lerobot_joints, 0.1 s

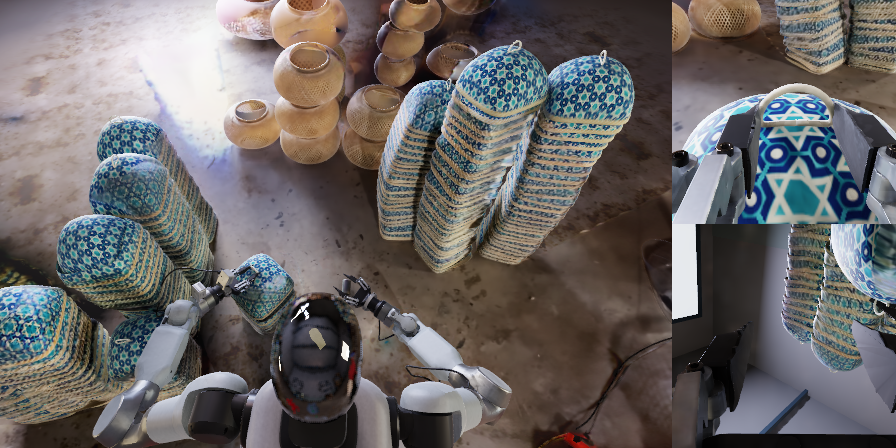R joints -41 51 -28 76 -147 -34 16, 501 -19 318, 57 82 -1, -82 56 -14, 59. L joints 68 -37 -23 -85 -44 -6 39, 513 304 360, 72 -63 -29, -65 -76 1, 41. Camera -92 -34 1604, 55 3 -83, 5 -100 0
{"right_j1.pos": -40.6, "right_j2.pos": 51.0, "right_j3.pos": -27.5, "right_j4.pos": 75.7, "right_j5.pos": -147.4, "right_j6.pos": -33.7, "right_j7.pos": 16.3, "right_grip.pos": 64, "left_j1.pos": 68.1, "left_j2.pos": -36.9, "left_j3.pos": -22.9, "left_j4.pos": -84.7, "left_j5.pos": -44.1, "left_j6.pos": -5.8, "left_j7.pos": 38.7, "left_grip.pos": 44}

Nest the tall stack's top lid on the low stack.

{"right_j1.pos": -40.6, "right_j2.pos": 51.0, "right_j3.pos": -27.5, "right_j4.pos": 75.7, "right_j5.pos": -147.4, "right_j6.pos": -33.7, "right_j7.pos": 16.3, "right_grip.pos": 65, "left_j1.pos": 66.8, "left_j2.pos": -38.4, "left_j3.pos": -21.3, "left_j4.pos": -81.9, "left_j5.pos": -42.8, "left_j6.pos": -7.4, "left_j7.pos": 39.4, "left_grip.pos": 0}
